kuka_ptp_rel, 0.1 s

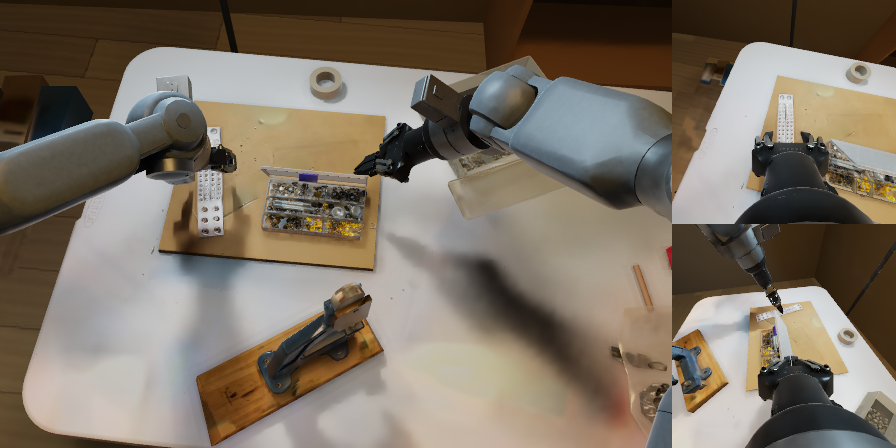R joints -135 -69 64 67 90 3 -38, 607 -29 99, 12 62 -78, 98 -18 0, 3. L joints 150 52 -96 -79 -146 24 -50, 626 230 41, 34 6 -94, 16 -99 0, 66. Camera 121 -19 925, 43 2 -90, 5 -100 0

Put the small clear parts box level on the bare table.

R: PTP_REL {A1 0.73, A2 -0.62, A3 0.00, A4 1.36, A5 0.03, A6 -0.97, A7 1.26}
R: GRIP(44.2)
L: GRIP(64.4)
